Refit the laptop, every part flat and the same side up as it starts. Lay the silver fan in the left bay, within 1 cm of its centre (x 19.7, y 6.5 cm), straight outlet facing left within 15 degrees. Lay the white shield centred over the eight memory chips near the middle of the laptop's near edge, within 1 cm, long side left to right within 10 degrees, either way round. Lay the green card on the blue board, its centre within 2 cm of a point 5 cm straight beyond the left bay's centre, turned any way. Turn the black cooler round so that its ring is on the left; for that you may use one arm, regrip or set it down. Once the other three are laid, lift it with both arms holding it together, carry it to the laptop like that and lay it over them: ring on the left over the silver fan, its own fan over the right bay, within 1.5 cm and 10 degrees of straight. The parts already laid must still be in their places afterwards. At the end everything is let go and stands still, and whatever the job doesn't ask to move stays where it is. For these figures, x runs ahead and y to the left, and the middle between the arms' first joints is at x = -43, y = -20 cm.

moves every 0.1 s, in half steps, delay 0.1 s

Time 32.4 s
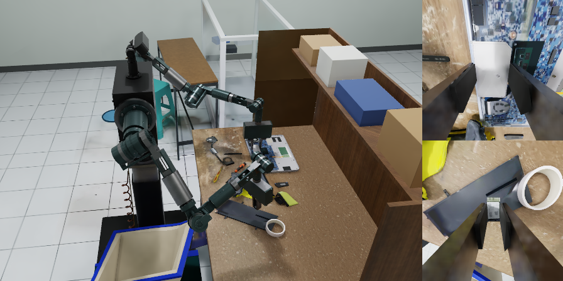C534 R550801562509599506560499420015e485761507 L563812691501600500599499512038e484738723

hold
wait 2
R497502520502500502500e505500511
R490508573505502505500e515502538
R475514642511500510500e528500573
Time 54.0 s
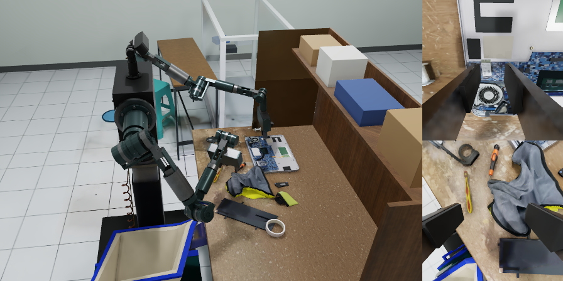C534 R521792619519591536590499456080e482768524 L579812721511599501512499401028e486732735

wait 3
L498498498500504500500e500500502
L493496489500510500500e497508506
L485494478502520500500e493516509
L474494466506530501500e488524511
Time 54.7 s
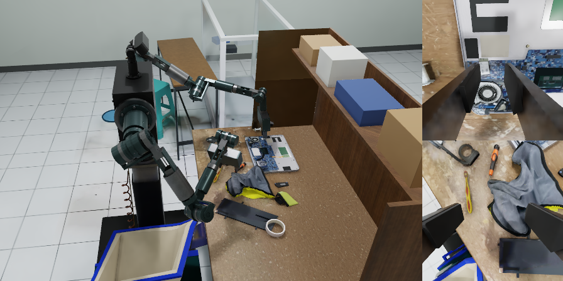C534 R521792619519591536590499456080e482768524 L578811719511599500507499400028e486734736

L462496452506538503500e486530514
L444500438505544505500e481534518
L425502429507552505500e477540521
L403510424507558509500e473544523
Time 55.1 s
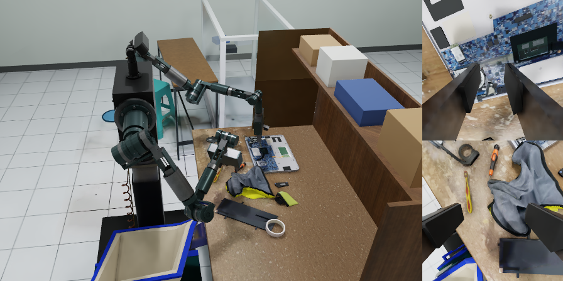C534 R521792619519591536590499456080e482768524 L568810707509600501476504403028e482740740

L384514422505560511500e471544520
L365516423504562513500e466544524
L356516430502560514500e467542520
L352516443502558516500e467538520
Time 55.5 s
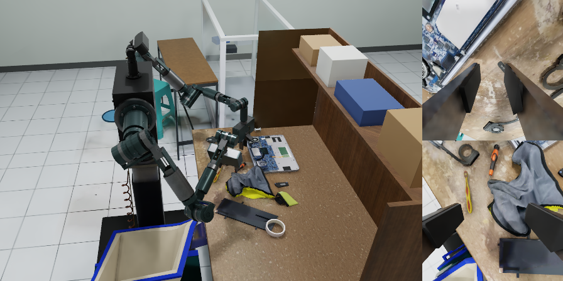C534 R521792619519591536590499456080e482768524 L541812691501600503435503424028e476749744

L365510455500550514500e472532516
L382508466500542512500e476526515
L412504480499532510500e483518510
L449502491499518506500e489512507
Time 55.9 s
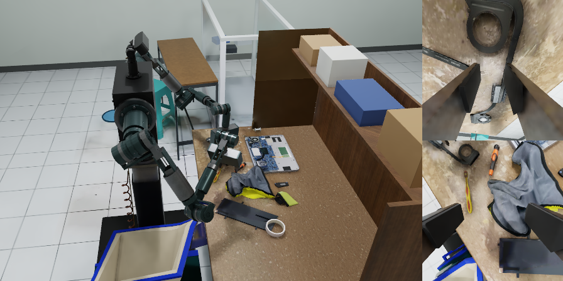C534 R521792619519591536590499456080e482768524 L512814681492600505411495454028e471756747

L480502497500506502500e495504503
hold
hold
hold
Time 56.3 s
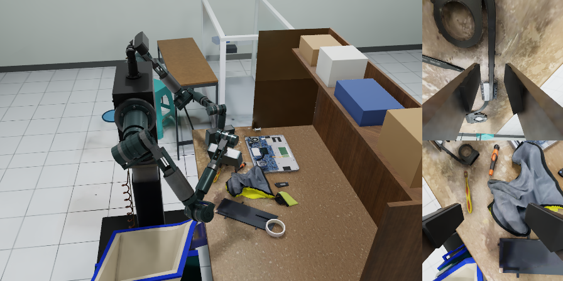C534 R521792619519591536590499456080e482768524 L509814681491599505410494457028e469757748

hold
L500504502
L500508502
L500510502e476532481
L498512502e470540472
L496512497
L498508498
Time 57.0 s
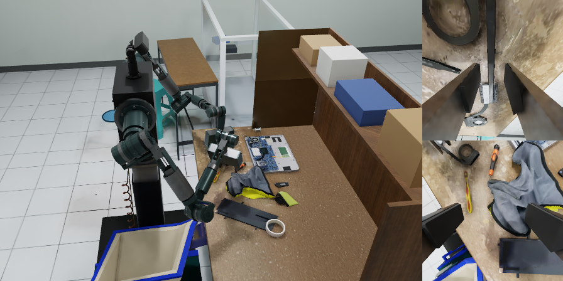C534 R521792619519591536590499456080e482768524 L509817682491599505410494457028e465762745

L500506500e477526477
L500506502e470534470
L497508495
L496506497
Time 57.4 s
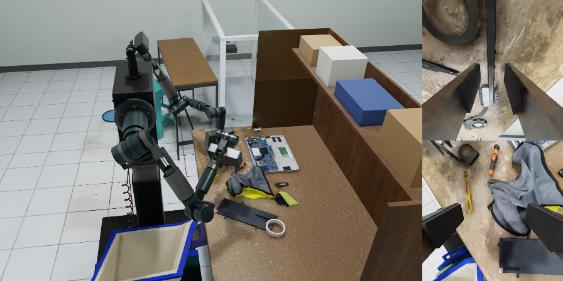C534 R521792619519591536590499456080e482768524 L509818682491599505410494457028e461766741

L500504500e482516481
L500504500e479520475
L497506495
L498506500
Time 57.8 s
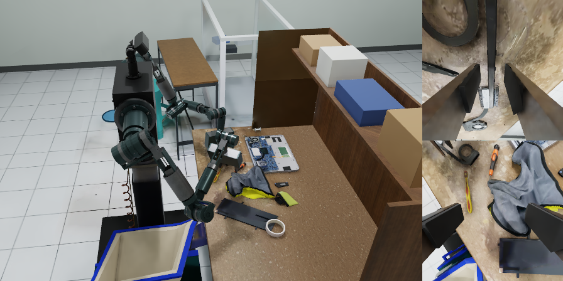C534 R521792619519591536590499456080e482768524 L509819682491599505410494457028e458769738

L500504500
L500504500e486512484
L500506500e483514479
L498506498
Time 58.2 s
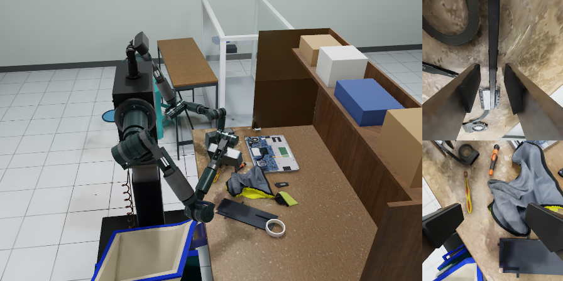C534 R521792619519591536590499456080e482768524 L509820682491599505410494457028e457770737

L498504500
L500504500
L500504500
hold
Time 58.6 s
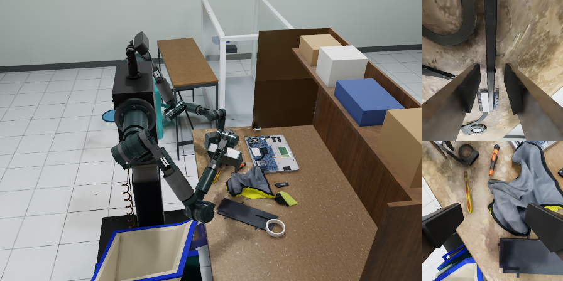C534 R521792619519591536590499456080e482768524 L508821682491599505410494457028e456771736

Le493506491
Le493506491
hold
hold
hold
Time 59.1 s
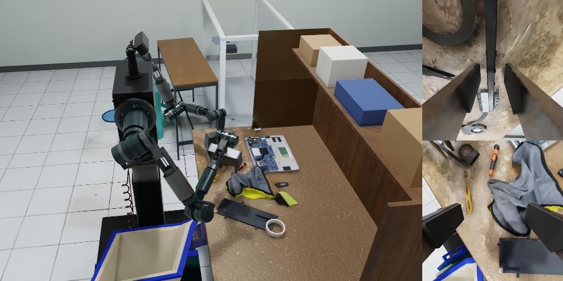C534 R521792619519591536590499456080e482768524 L508821682491599505410494457028e455772735

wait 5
L500500500500498500493
L500500500500498500493
L500500500500500500487
L500500500500500500487
L500500500500500500490
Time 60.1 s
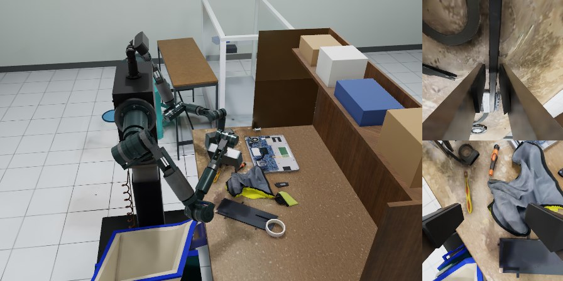C534 R521792619519591536590499456080e482768524 L509821682491599505410494456014e455772735

L500500500500500500492
L500500500500500500494
L500500500500500500495
L500500500500500500495
L500492500
L500484500
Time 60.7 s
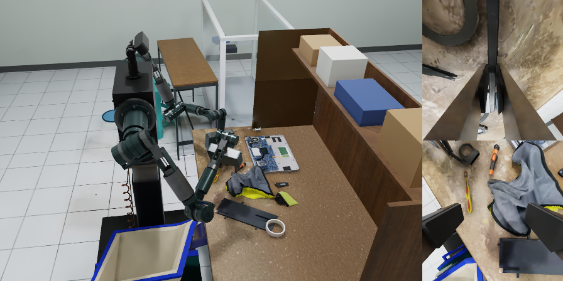C534 R521792619519591536590499456080e482768524 L509821683491599505410494456008e455772735

L500478500
L500474498
L502484498
L502496500
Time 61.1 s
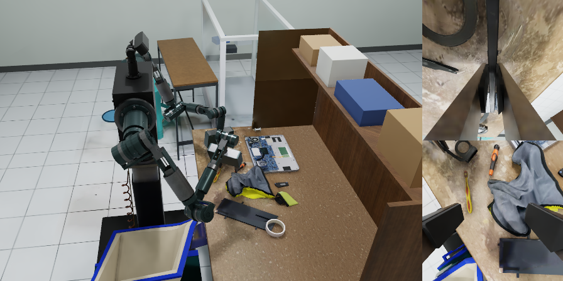C534 R521792619519591536590499456080e482768524 L508817682491599505410494457008e456771734

hold
hold
L500498500500498500492e500500498
L502498500500494498492e498500498
L502498500500488498492e496502499
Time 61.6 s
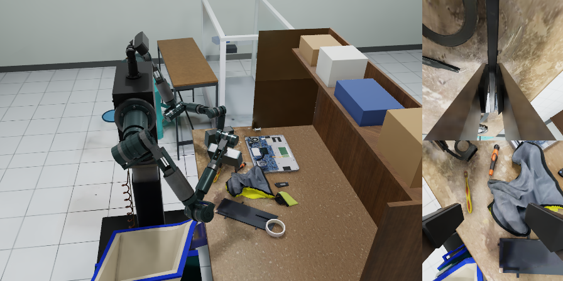C534 R521792619519591536590499456080e482768524 L508817682491599505410494456008e456771734

L504498501500482498492e496504497
L504498503498476498492e492506497
L504496503498470498492e490508499
L506496503499466496492e488508496
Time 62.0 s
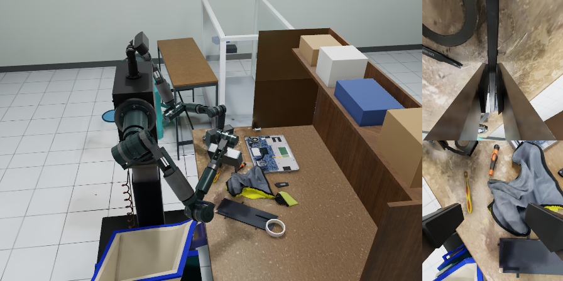C534 R521792619519591536590499456080e482768524 L509816683492600503418495442008e455772734

L505496505497462495492e486510496
L503496506496456497492e484510496
L505496507498452498492e487510494
L505496509498450498492e485510494
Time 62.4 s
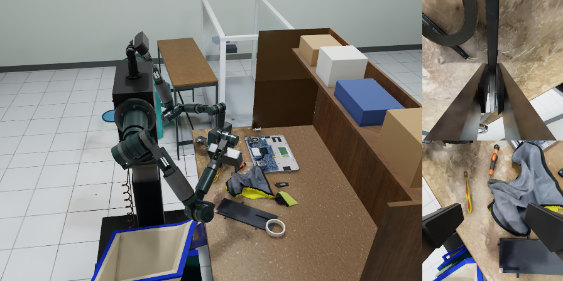C534 R521792619519591536590499456080e482768524 L511815684494600500440496420008e452774733

L505496511496446497492e481512493
L504496513496444497492e481512493
L506496517496442497492e481512493
L505498519496438499492e479512493
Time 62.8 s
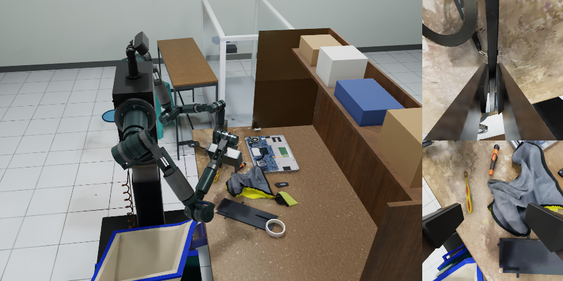C534 R521792619519591536590499456080e482768524 L512814687498600496479495402008e448776732

L504498519496438499492e479510493
L503498521496436499492e477512493
L501500524496434501492e477510493
L500500526496434501492e477510493
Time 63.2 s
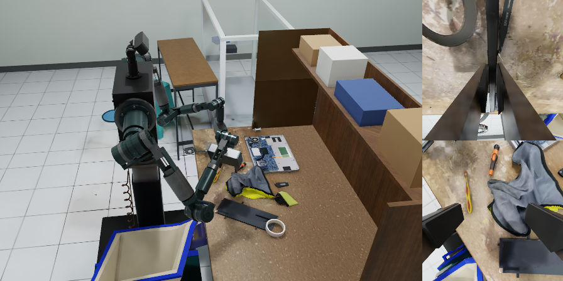C534 R521792619519591536590499456080e482768524 L513814691501600492528492404008e444778730

L498500528496434501492e477510493
L496502530496436501492e477510493
L496502532496436501492e475510491
L496504530498436502492e479508491
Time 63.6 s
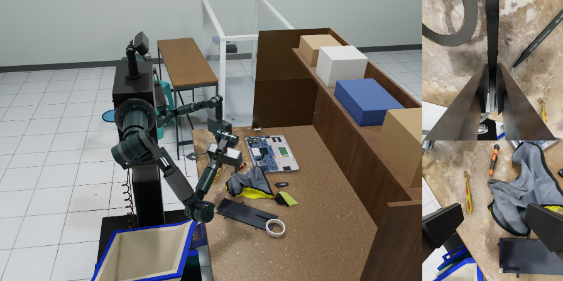C534 R521792619519591536590499456080e482768524 L513814698505599491571490430008e438781729

L494504531497438504492e479508491
L491504533495440503492e479508491
L492504531496442501492e479506493
L492504529498446502492e481506493
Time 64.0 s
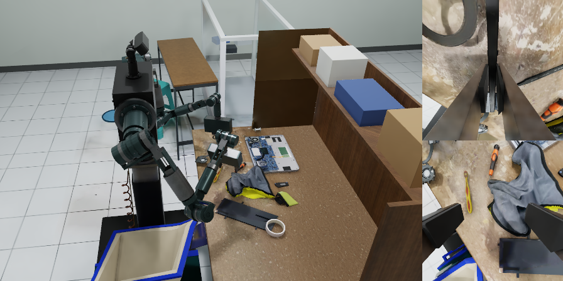C534 R521792619519591536590499456080e482768524 L512814705507599491595491471008e434782727

L490504529497448504492e483504492
L490504529497452504492e485504494
L490504527498456502492e484504496
L491504523498462502492e485504494
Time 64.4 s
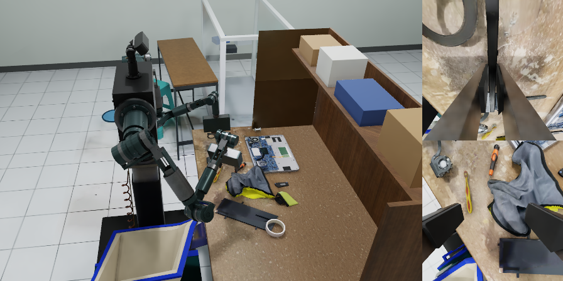C534 R521792619519591536590499456080e482768524 L510815711508599492599492509008e430783726

L491504519498468502492e489502494
L492502517500472502492e490502497
L492502513500478502492e492502497
L495502509500484500492e494502497
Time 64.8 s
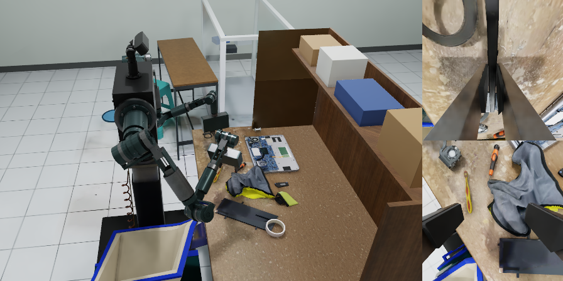C534 R521792619519591536590499456080e482768524 L508816716509599494595494532008e428784725

L497500506500492500492e496500499
Le500500500
hold
hold
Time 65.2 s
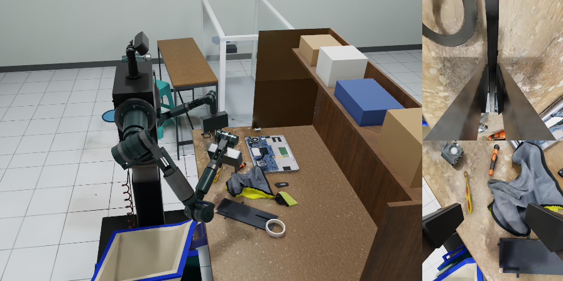C534 R521792619519591536590499456080e482768524 L508816717509599494593494537008e427784725

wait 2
L500504500
L500508500
L500508500
L500508502e499502534
L500508502e501500540
L499506506
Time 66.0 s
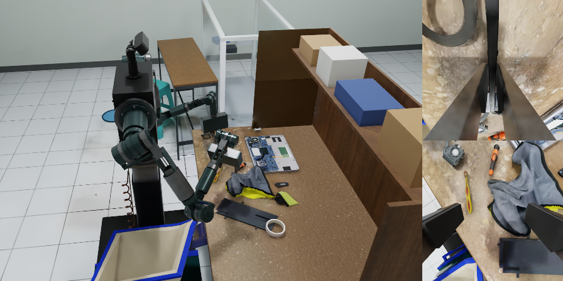C534 R521792619519591536590499456080e482768524 L507818717508599494592495538008e426784727

L500504500
L500504500
L500504500e499500520
L500506500e501500524
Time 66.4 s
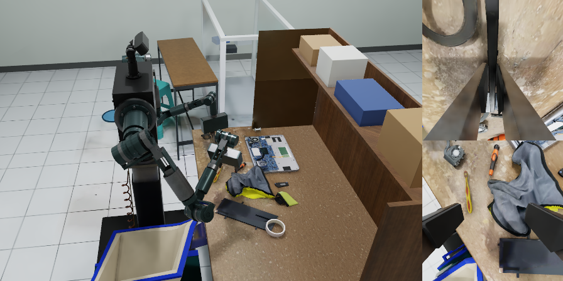C534 R521792619519591536590499456080e482768524 L507819717509599494592494538008e426785730

L499506504
L500504502
L498504500
L500504500
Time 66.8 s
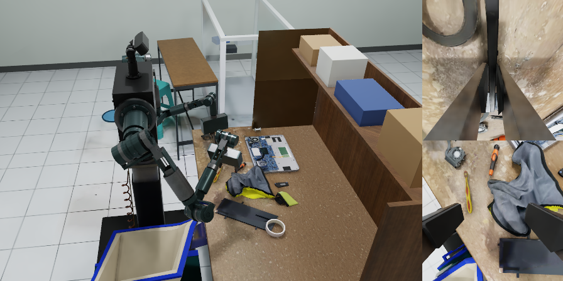C534 R521792619519591536590499456080e482768524 L508820717509599494592494538008e426785733

L500504500
Le500500514
L500504500e500498516
L500504502
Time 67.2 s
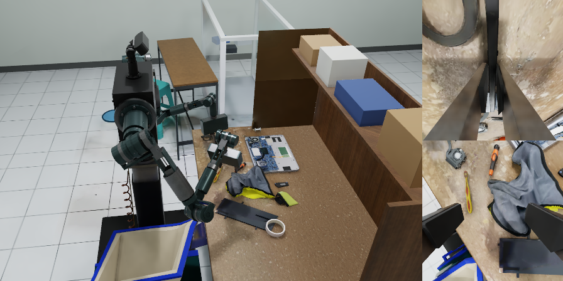C534 R521792619519591536590499456080e482768524 L507820717509599494592494538008e426785734

hold
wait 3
R504504513e500502514
R510516548502504502500e498506544
R512530590503506505500e495510580
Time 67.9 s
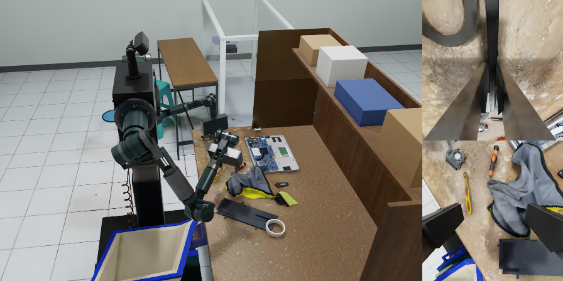C534 R523792621519591536589499455080e482768527 L507821717509599494592494538008e426784735

R505540628503504505500e489508612
R492544648501502504500e481502627
R474540658e474494634
R461534656500496500500e468484631
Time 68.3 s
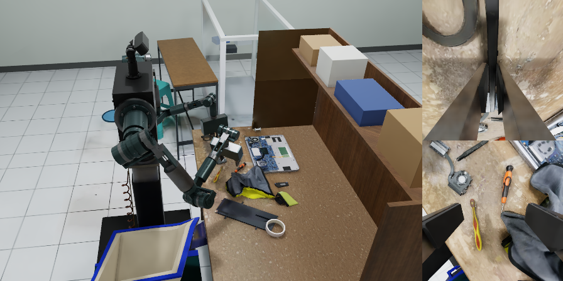C534 R524802648518591537588502452080e479769549 L507821717509599494592494538008e426784735

R455526635498494498500e468478613
R455514609499494496500e474478589
R469506564498496498500e483484552
R485500524e493492523
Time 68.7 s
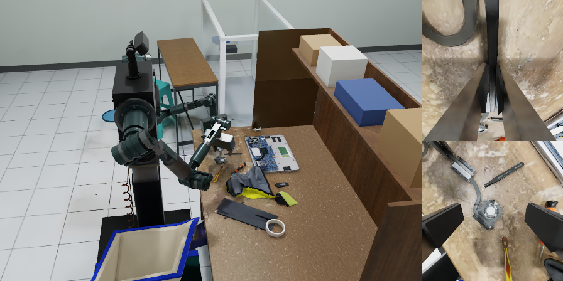C534 R516806674519591537589499455080e474766570 L507821717509599494592494538008e426784735

R497498506
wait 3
R498506498
R500512500
R498518502
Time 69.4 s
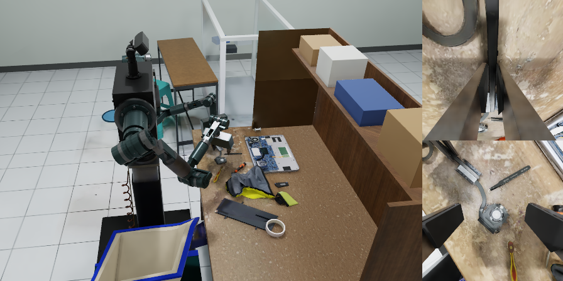C534 R515807676519591537589499455080e473765572 L507821717509599494592494538008e426784735

R498520500e520494485
R498516498500498500500e526490483
R506514497
R500516500
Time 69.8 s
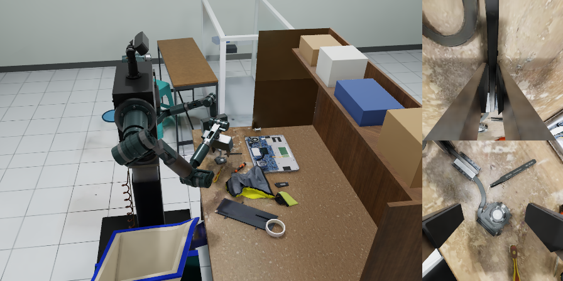C534 R514811676519591537590499456080e475765570 L507821717509599494592494538008e426784735

R498516500
R500510498e517492490
R498510498e522490489
R500512498
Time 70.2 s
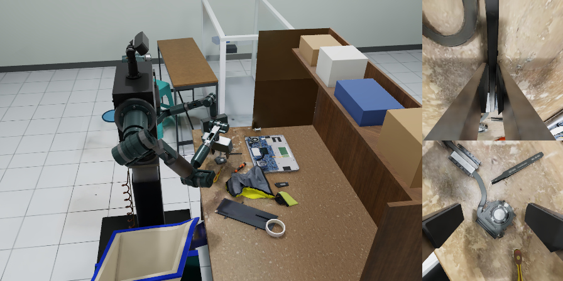C534 R514814676519591537590499456080e476764569 L507821717509599494592494538008e426784735

R500512500
R500510500
R500508500
R500506500e517490494
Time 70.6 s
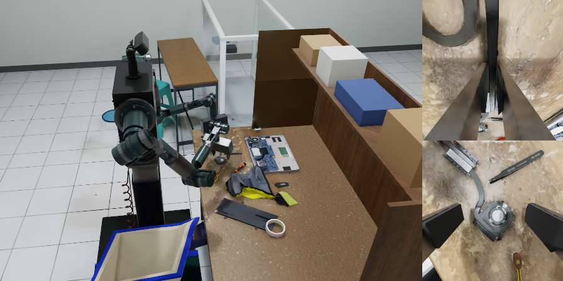C534 R514815676519591537590499456080e478764568 L507821717509599494592494538008e426784735

R498506500e519488493
R502506498498498500500
R502506498
R500504500
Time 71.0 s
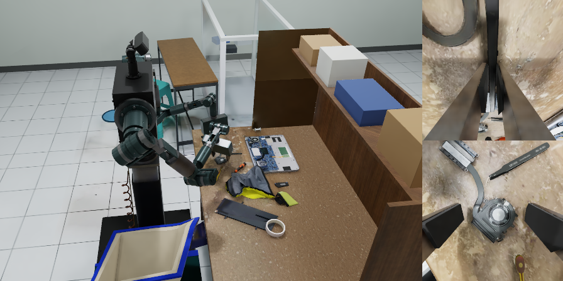C534 R514817675518591536590499456080e480763567 L507821717509599494592494538008e426784735

R498504500
R500506500
R500506500e513492494
R500504500e515492494
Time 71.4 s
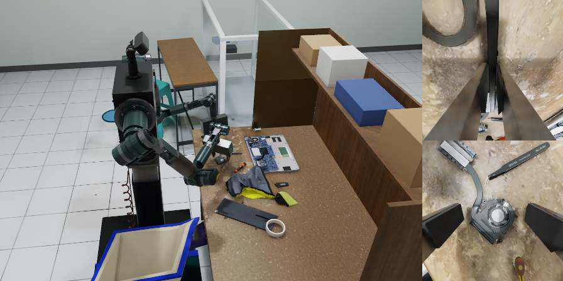C534 R514818675518591537590500456080e480763567 L507821717509599494592494538008e426784735

R500504500
R500506500
R500504500
R500504500
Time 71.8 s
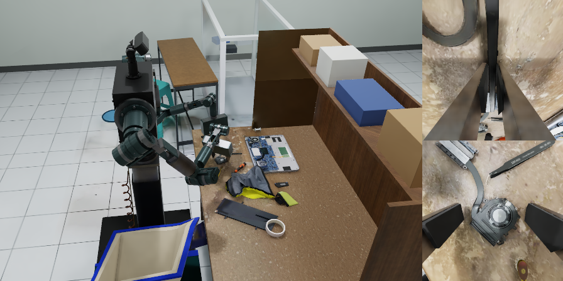C534 R514819676518591537590499457080e481762567 L507821717509599494592494538008e426784735

hold
R500504500e513492494
R500506500e515492494
hold
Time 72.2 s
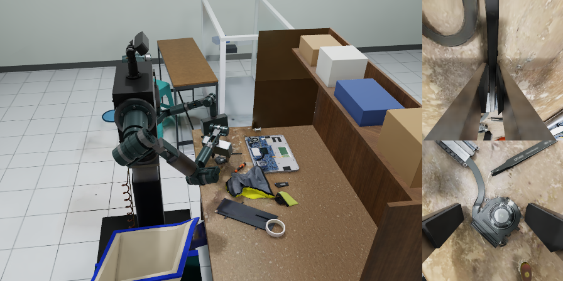C534 R514820676518591537590500457080e482761566 L507821717509599494592494538008e426784735

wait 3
R502502498
R502504498
R502502500500500500493
R500500500500500500493
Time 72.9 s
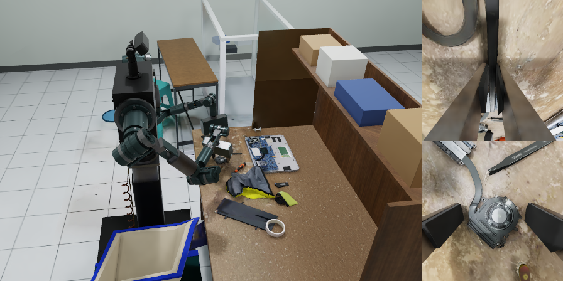C534 R514820675518591536590499457078e483761566 L507821717509599494592494538008e426784735

R500500500500500500487
R500500500500498500487
R500500500500498500487
R500500500500500500487
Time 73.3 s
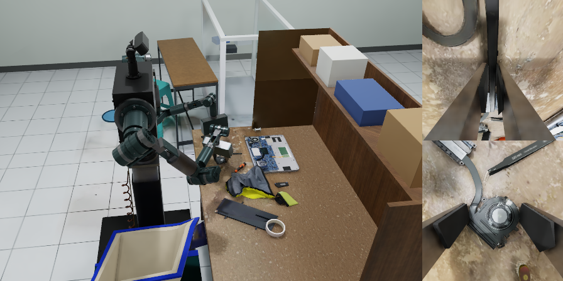C534 R514820675518591537590500457064e483761566 L508821717509599494592494539008e426784735

R500500500500500500487
R500500500500500500493
R500500500500500500493
R500494500500500500493 L500494500
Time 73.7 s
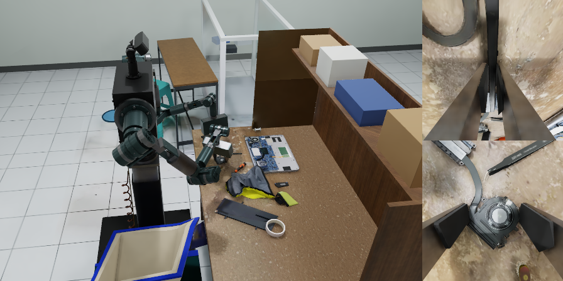C534 R514820675518591537590500456064e483761566 L507821717509599494592494539008e426784735

R500486500 L500488500
R500478500 L502478498
R500472500 L502472500
R502474500e519486496 L502474500
